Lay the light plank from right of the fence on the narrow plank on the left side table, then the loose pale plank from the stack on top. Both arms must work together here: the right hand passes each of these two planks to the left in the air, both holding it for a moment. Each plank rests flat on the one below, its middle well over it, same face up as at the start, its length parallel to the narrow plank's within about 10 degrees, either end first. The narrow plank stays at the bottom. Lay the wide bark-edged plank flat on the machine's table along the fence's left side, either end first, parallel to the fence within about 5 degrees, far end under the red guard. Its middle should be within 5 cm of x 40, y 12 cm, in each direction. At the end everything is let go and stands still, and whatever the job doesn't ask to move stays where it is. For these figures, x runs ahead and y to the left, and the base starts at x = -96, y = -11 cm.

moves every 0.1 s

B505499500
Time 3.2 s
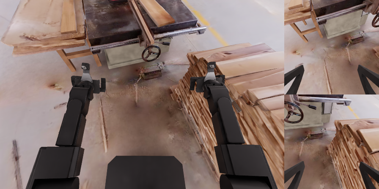C560 R575633349511553584599484498100e579609231 L435633346489553584599515503099e432609228

R500504498 B510499501
R500504498 B515498502
R500504498 L499502499 B518498502
R500503499 L499502499 B520498502
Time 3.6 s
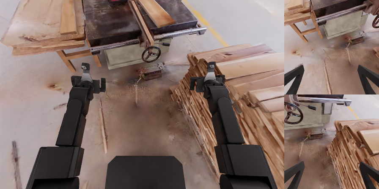C560 R578629351511553584599484497100e581606233 L438629349490553584599515502099e433606231

R500503499 B520497502
R500503499 B520497502
R500503499 B520497503
B520497503
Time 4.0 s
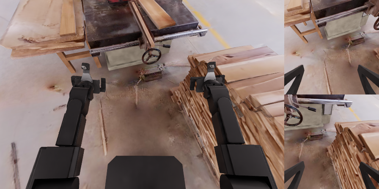C560 R576630350512553584599484496100e578607232 L436630349491553584599515501099e430607231

B520497503
B520497502
B520497502
B520497502
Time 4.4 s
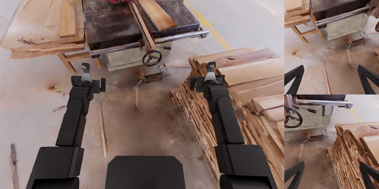C560 R577630349512553584599484497100e580607232 L437630348490553584599515502099e432607230

B520497503
B520497503
B520497503
B520497503
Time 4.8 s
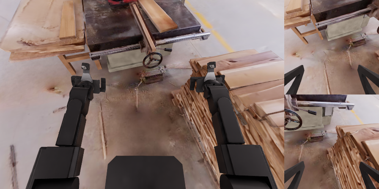C560 R578634348512553584599484497100e581610230 L438634347491553584599515502099e433610229

B520497502
B520497502
B520497502
B520497502
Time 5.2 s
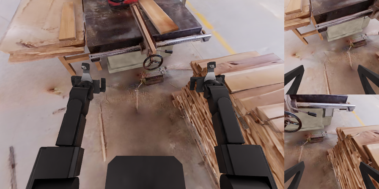C560 R580630348513553584599484495100e581607230 L440630348492553585599515500099e433607231

B520497503
B520497503
B520497503
B520497503
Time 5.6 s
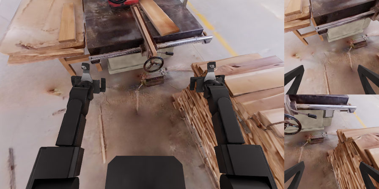C559 R581633354512553584599484496100e583610236 L441633353491553584599515501099e436610235

B520497502
B521497502
B521497502
B521497503
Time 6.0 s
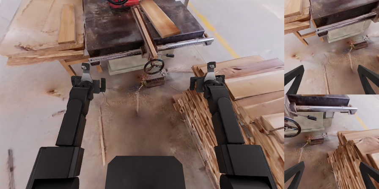C561 R579630348513553584599484495100e581607230 L439630348492553585599515500099e433607231

B520497503
B520497503
B520497502
B520497502
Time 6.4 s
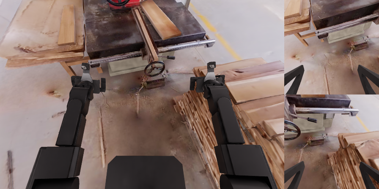C560 R577629351511553584599484497100e580605233 L438629349490553584599515502099e433605232

B520497503
B520497503
B520497503
B520497503
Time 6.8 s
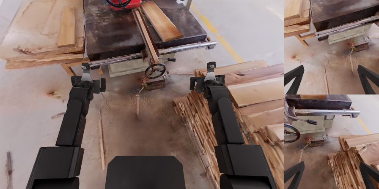C559 R577627348512553584599484496100e580604230 L438628347491553584599515501099e432604229

B520497502
B520497502
B520497502
B520497502
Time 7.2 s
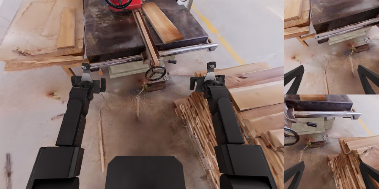C560 R578625352512553584599484496100e581601235 L438625351491553584599515502099e433601233

B520497503
B520497503
B520497503
B520497503
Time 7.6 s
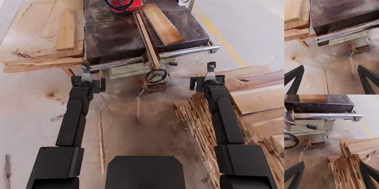C560 R578630349511553584599484497100e582606231 L439630347490553584599515502099e434606229

B520497502
B520497502
B520497502
B520497503
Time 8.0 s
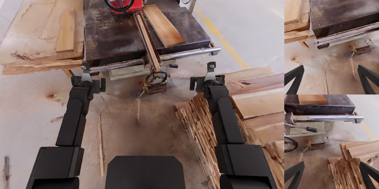C560 R577630352510553584599484498100e582607234 L437630348489553584599515503099e434607230

B520497503
B520497503
B520497502
B520497502
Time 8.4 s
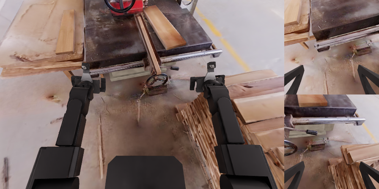C560 R577632349512553584599484497100e580609231 L437632347490553584599515502099e432609230

B520497502
B520497503
B520497503
B520497503
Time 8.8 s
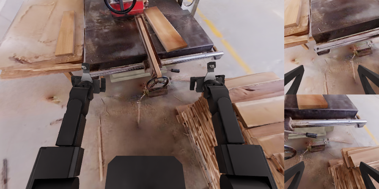C560 R577632351511553584599484497100e581609233 L438632349490553584599515502099e433609231

B520497503
B520497502
B520497502
B520497502
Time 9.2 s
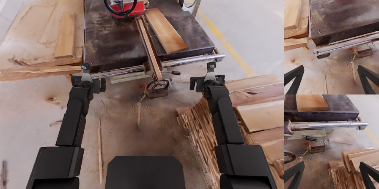C560 R577625351512553584599484496100e580602234 L438625350491553584599515501099e432602233

B520497503
B520497503
B520497503
B520497503
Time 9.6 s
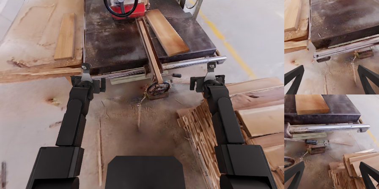C559 R576629354512553584599484496100e579605236 L437629354491553584599515501099e431605236

B520497502
B520497502
B520497502
B520497503
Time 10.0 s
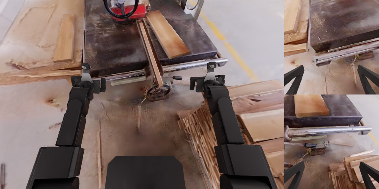C560 R577631350511553584599484497100e580608232 L437631348490553584599515503099e433608230

B520497503
B520497503
B520497503
B520497502
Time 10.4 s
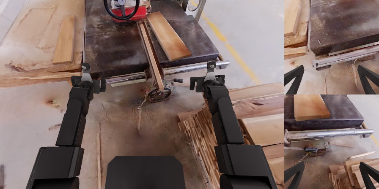C560 R576631348513553584599484495100e577607231 L436631349492553585599515500099e429607231

B520497502
B520497502
B520497503
B520497503
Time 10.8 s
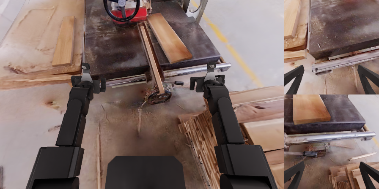C560 R574630352511553584599484497100e578606234 L435630350490553584599515502099e430607232

B520497502
B520497503
B520497503
B520497502
